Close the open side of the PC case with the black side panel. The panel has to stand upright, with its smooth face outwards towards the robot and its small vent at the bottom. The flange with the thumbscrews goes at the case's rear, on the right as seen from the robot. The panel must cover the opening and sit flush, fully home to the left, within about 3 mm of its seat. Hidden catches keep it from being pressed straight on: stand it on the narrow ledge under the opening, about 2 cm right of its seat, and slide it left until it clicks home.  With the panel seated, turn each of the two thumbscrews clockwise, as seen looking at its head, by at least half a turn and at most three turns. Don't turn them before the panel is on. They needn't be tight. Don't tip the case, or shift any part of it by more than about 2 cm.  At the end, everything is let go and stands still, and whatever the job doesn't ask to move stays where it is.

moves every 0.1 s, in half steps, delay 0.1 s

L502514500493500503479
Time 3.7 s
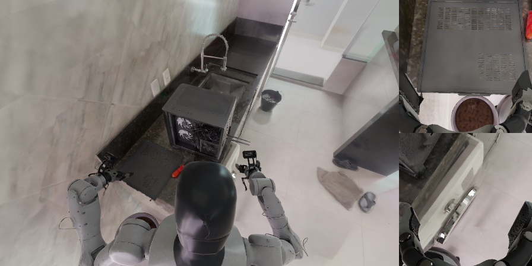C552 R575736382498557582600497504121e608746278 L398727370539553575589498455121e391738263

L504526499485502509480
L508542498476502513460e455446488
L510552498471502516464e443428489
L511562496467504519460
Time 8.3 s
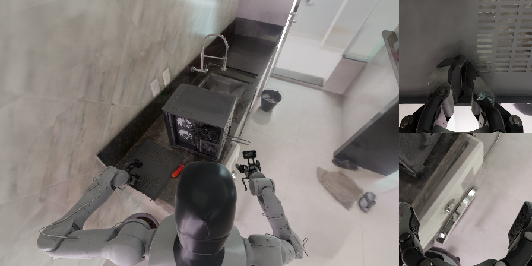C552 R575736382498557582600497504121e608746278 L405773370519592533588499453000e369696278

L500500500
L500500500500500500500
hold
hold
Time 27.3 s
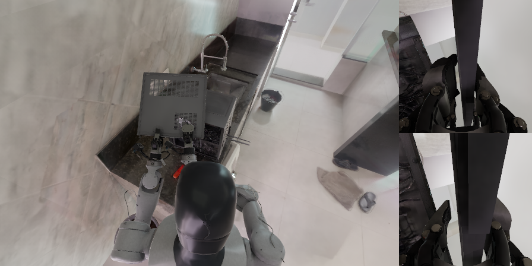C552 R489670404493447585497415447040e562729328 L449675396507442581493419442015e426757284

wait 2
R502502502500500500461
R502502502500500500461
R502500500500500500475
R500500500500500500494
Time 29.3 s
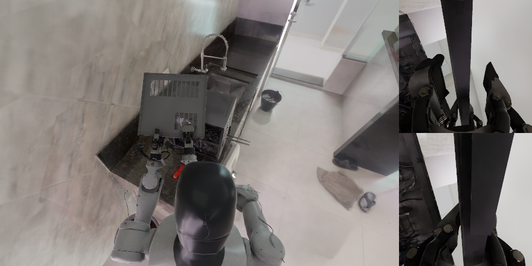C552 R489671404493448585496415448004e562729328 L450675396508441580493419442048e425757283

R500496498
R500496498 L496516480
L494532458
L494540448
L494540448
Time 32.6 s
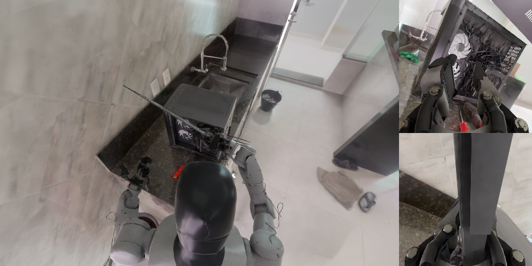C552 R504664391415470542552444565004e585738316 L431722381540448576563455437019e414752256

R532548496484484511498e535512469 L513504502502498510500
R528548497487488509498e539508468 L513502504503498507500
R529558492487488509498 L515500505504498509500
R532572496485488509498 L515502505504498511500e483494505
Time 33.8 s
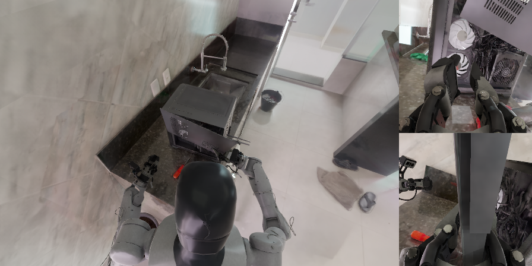C552 R521701388411466531542469585004e600745296 L442723385548457577576477440012e412752259

R535568503484494503498 L535486512504498511500
R534566506484494503498 L535484512504498511495
R533566510482496503498e523482493 L533484514504498511495
R533566510482496503498e528476499 L535482513504500511500
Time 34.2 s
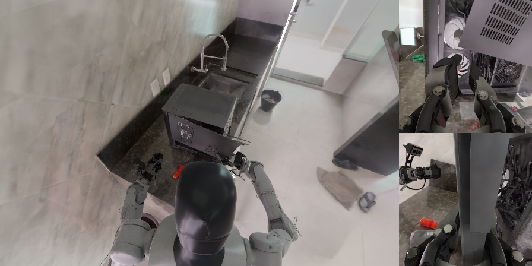C552 R527715389410469531539477589004e605742293 L448721388550460577579486441006e413753262

R534562516482498500498 L535482513504498509500
R531558521479498498498 L535480513504498509500
R527548521482498500498 L533484512504500509500
R519530515488500500498e519472513 L522488508503500506500
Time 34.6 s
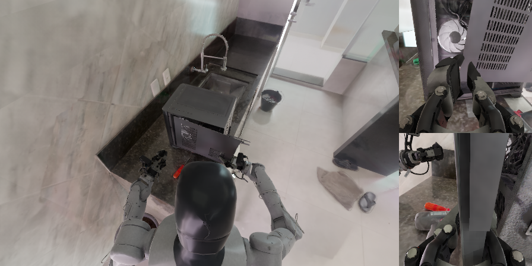C552 R533729393409476534538488592004e608739293 L455719391552462577581493442003e414754266

R514522511488500502498e523468514 L515490505501500504496
R518520511490498500498 L513492504
R517518513490500500498 L511492502503500504500
R512512510492500502498 L509494502
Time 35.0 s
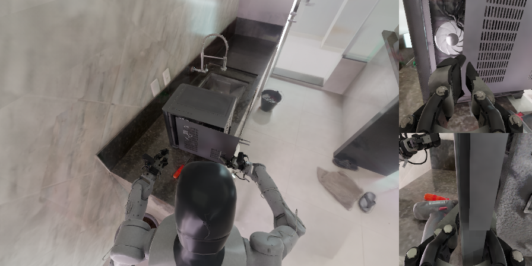C552 R536736396409482536538494592004e611734296 L458717392553464577582496442000e414754268

R509508506493498503498e512478512 L509494502
R507506505493498503498e515474513 L509494502
R511502506 L506496501500500502500
R511500506496502503498 L506496501
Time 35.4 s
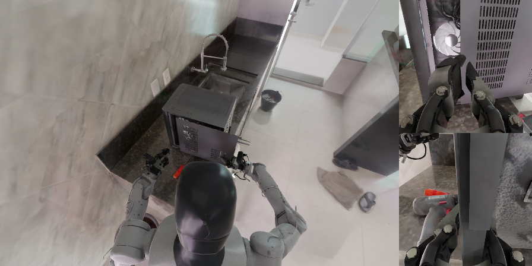C552 R536739397408484536537497593004e612732298 L459717393553464577582497442000e414754269

R509500504 L506496501
R507500505494500503498e510480508 L506496501
R509498504495500505498e510476510 L504496501
R509494502 L504496501
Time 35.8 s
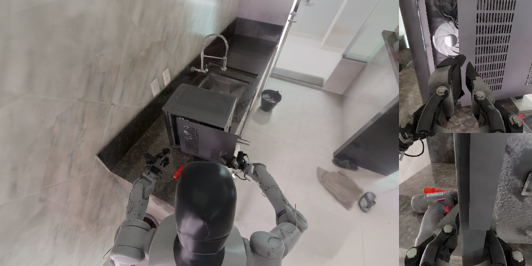C552 R537741398408486536537499593004e613730299 L459717393553464577582498442000e414754269

R509492502 L502496502
R506490501 L502498500
R506490501
R506490501
R506490501
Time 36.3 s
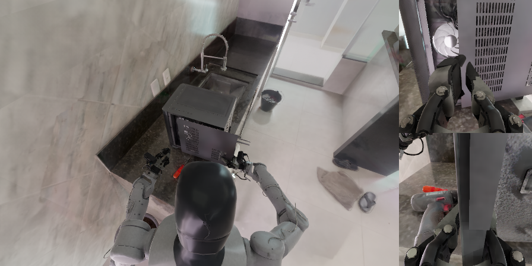C552 R537741398408485537537499593004e613729299 L460716393553464577582498442000e415754269

R504494501
R502496500
hold
hold
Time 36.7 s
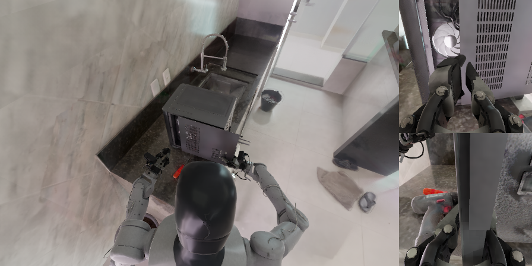C552 R538741398409484537538500593004e613729299 L460716393553464577582498442000e415754270

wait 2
R503498504 L515506515495496505500
R506498509500500498498 L532512530491494508500
R509502517 L546512540489496506500
R507506517502502498498 L550516547485494507500
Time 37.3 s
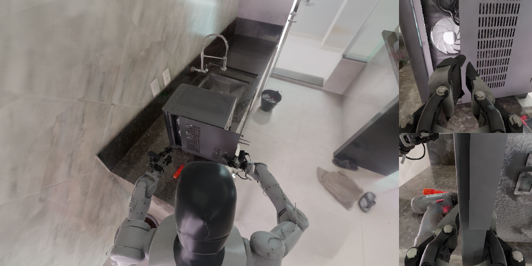C552 R539740399408484537537500593004e613728300 L465719398552471581584498446000e417755274

R505508513e503482514 L543512541489496506500
R504508511e503478516 L542510539491496506500
R507510513 L539516541487494509500
R506512511499502496498 L539512535489496506500
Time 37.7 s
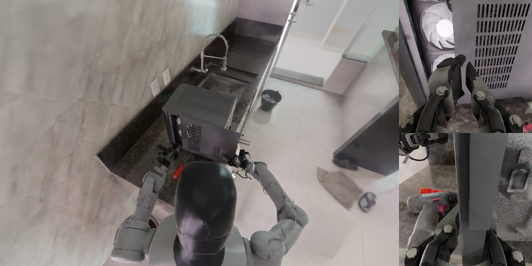C552 R540741401409484537538500592004e613726303 L473722406549480585586498449000e421757281

R501508506 L525506524494498503500
R499504504 L520506520494498503500
Re505482507 L516508521493496503500
Re508480509 L520506517494498503500
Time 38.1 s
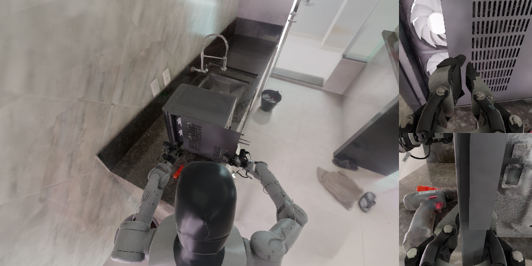C552 R540743402409485538538500592004e613725304 L479723411548487587588498452000e425757287

L515506513
R504500501 L511506512496498501500
R502504500 L508506511
R500504500 L510504510496500503500
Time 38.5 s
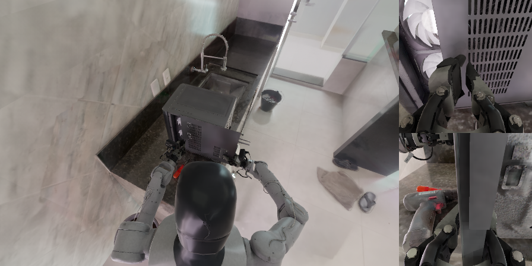C552 R541742403409485538539500592004e613724305 L481724413547489588588498453000e427757289

Re505480507 L506504511
Re506478509 L506502509
L506506509498498500500
L503504506
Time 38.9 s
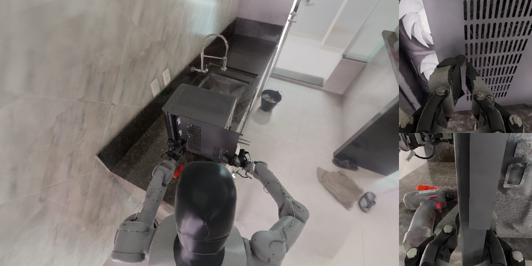C552 R540743402408486538538499592004e614722305 L483725415547491588588498453000e428757291

hold
hold
hold
R502500502 L501502504
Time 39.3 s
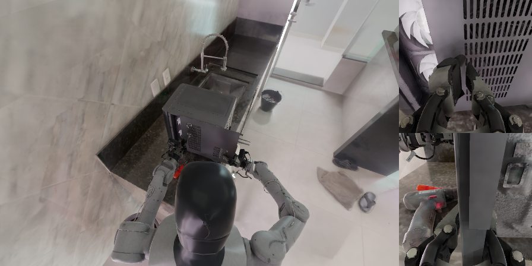C552 R541743402409486538538500592004e614721306 L483725415547491588588498453000e428757292

R503500504 L501500506
R501500504 L501500506
R499500504 L501500504
R498500502 L503502504
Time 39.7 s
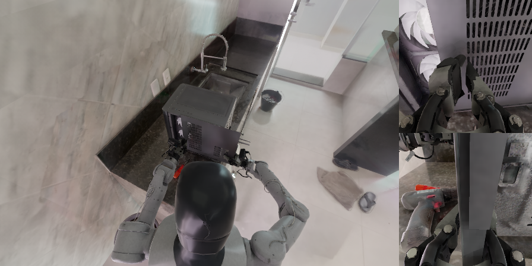C552 R542743404409485539539500592004e614720306 L483725416546492588588498453000e429757293

R498500502e500484512 L503500506
R498500502e500480512 L503500506
R499500504 L503498506
R501500506
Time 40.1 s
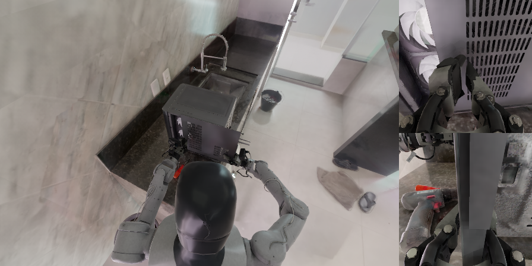C552 R542743404409485538539500592004e613719308 L484725417547492588588498453000e429756293

R499500506
R501500506
R501500506
R500500500
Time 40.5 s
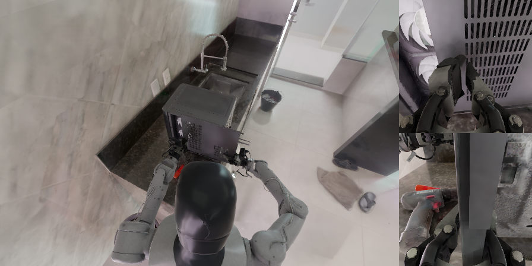C552 R541743404408485537538500593004e613719308 L484725417547492588588498453000e429756294

hold
hold
hold
R500504502 L500500502
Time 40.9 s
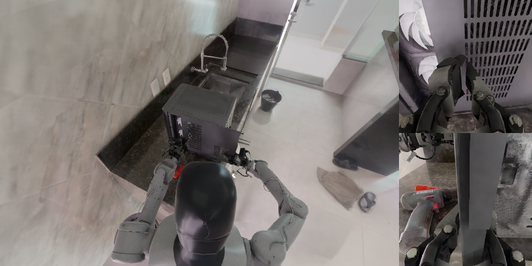C552 R541743404409485538538500592004e613719308 L484725418546492588588498453000e429756294

R500506502 L501500504
R500508500 L501500506
R500510500 L501500506
R500512500e496490511 L503500506
R500512500e496488511 L503500506
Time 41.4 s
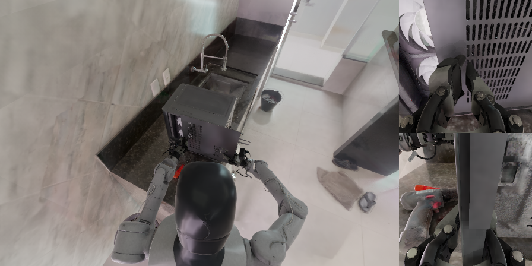C552 R541744404409485538539500592004e613719309 L484725419546492588588498453000e430756295

R500508502 L503500506
R498504502 L501500506
R498506502
R500506502
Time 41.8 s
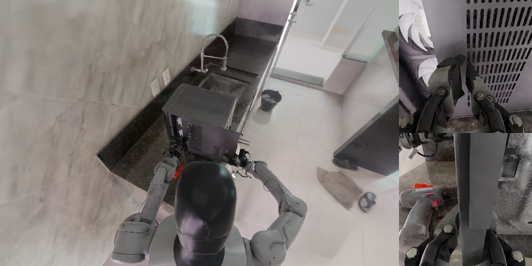C552 R541745404409485538538500592004e612718310 L484725420546492588588498453000e430756295

R500500500
hold
hold
hold
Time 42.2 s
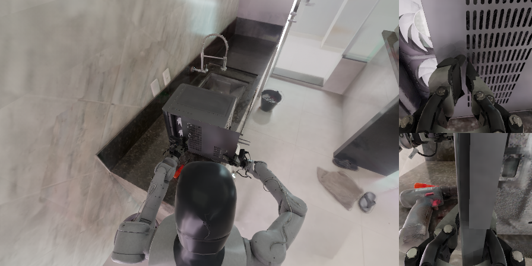C552 R541745404409485538538500592004e612718310 L484725420546492588588498453000e430756296

L501500504
L502500510
L503500507
L503500504
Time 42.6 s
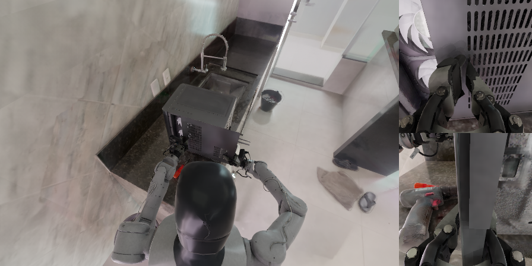C552 R541745404409485538538500592004e612718310 L485725421546492588588498453000e430756297

L503500504
L501500504
L503500504
L503500506
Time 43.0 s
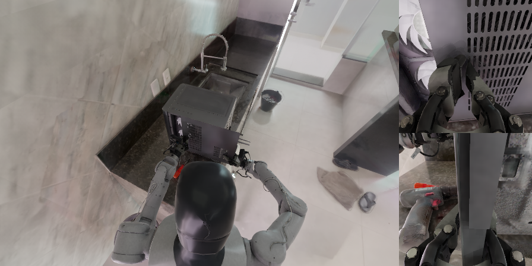C552 R541745404409485538538500592004e612718310 L485725422546492588588498453000e431756297

L503500506
L500500500
hold
L500500498
L499500496
L497500496
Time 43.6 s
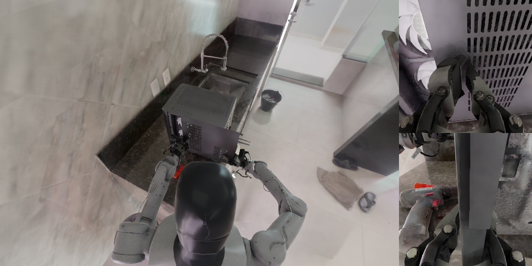C552 R541745404409485538538500592004e612718310 L485725422547491588588498453000e431756297

L497502496
R502500502500500500522 L498504498
R504500501500500500522 L498504498
R516508497498500498527 L498504498
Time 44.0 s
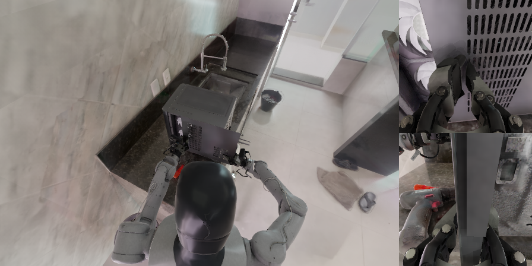C552 R542743405409484538539499592015e613717309 L485725421547491588588498453000e431756297

R526518487495502495515 L498504498
R543522481495504493508
R550522476494506491500
R554526473494506489500e534474467
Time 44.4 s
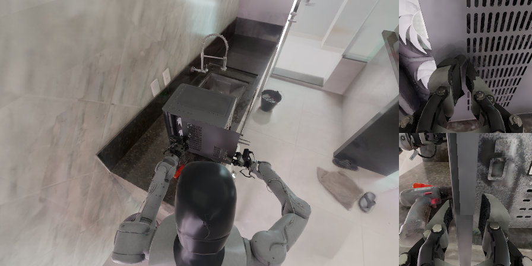C552 R548743404410486541541499591036e616716306 L485725421547492588588498453000e430756297

R553526471492508489500e532474465
R550526474492508489500
R548528474494508489500
R527524482495504493464
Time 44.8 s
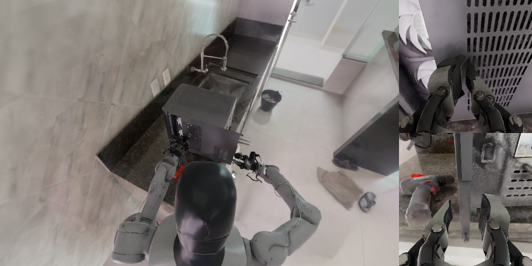C552 R559745400412492547547499588036e622712300 L485725421547492588588498453000e430756297

R508518488495500497464
R497516493496498499478
R497518493
R497518493
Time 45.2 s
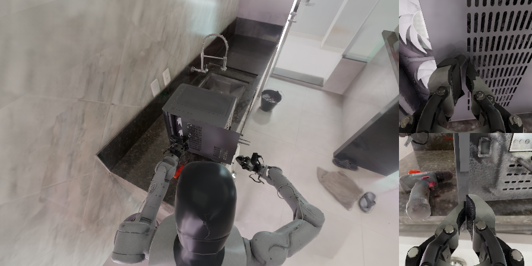C552 R562746399413493548548499587000e623711298 L485725421547492588588498453000e430756297

R498518492
R499514494
R494510499
R488506502
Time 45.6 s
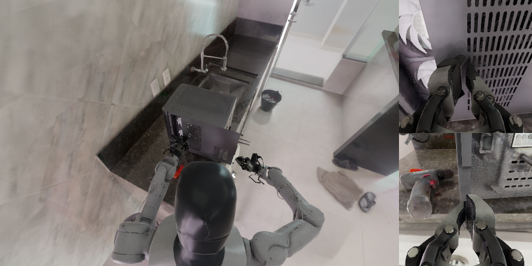C552 R561748398412495548548500588000e623711298 L485725421547492588588498453000e430756297

R485502505
R483500505
R480500504
R479498506
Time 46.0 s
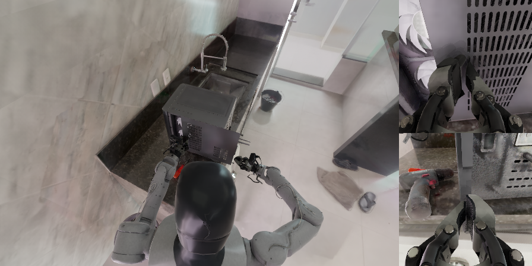C552 R559748399412495548548500588000e622711299 L485725421547492588588498453000e430756297

R475498509e493492516
R469498508e491492518
R467496507
R467498508
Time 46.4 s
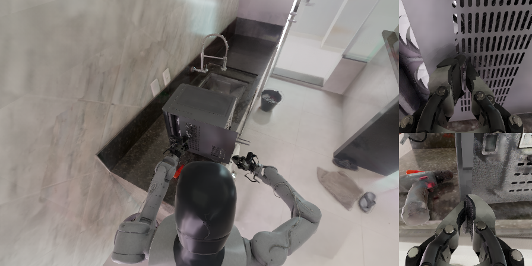C552 R554748401413495548548500588000e621711301 L485725421547492588588498453000e430756297

R478498504
R480498504
R483498505
R481498506
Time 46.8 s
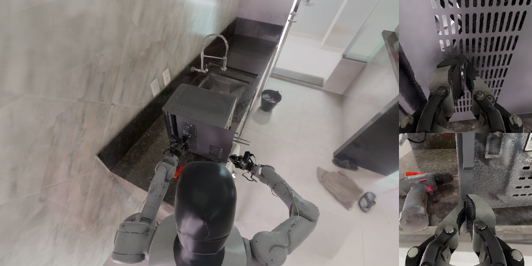C552 R551748402413495548548500588000e620711303 L485725421547492588588498453000e430756297

R484496503
R485496505
R485496505
R482498503
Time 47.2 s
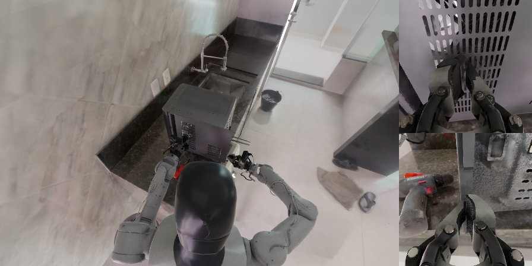C552 R548748403412495548548500588000e619711304 L485725421547492588588498453000e430756297

R486498503
R490496502
R494496501
R496496501
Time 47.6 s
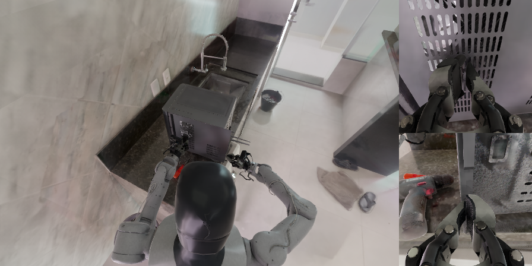C552 R547748404412495548548500588000e619711305 L485725421547492588588498453000e430756297

R496496499
R496496501
R496496501
R498498500
R491498504
R483498505
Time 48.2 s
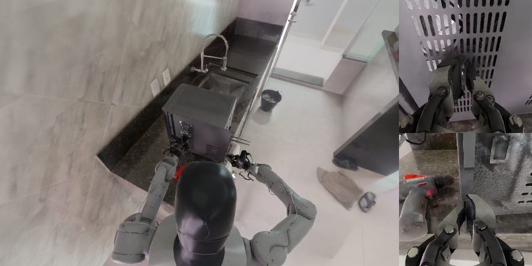C552 R546748404412495548548500588000e618712305 L485725421547492588588498453000e430756297

R487500505
R488500502
R485500505
R481500508
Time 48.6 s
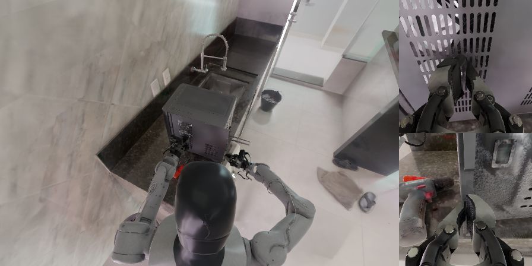C552 R544748405412495548548500588000e618712306 L485725421547492588588498453000e430756297

R479500506
R489502504
R494502503 L497500494
R496502503 L494500489
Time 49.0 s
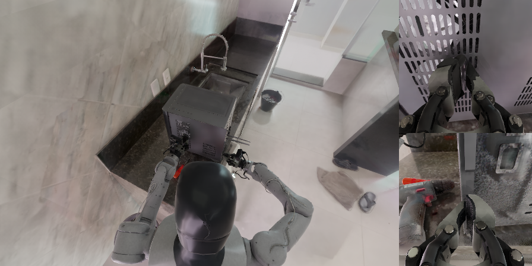C552 R541748406412495548548500588000e616712308 L485725421547492588588498453000e430756296

R496502503 L493500485
R496502503 L495500485
R496502503 L495500485
R496502503 L493500487
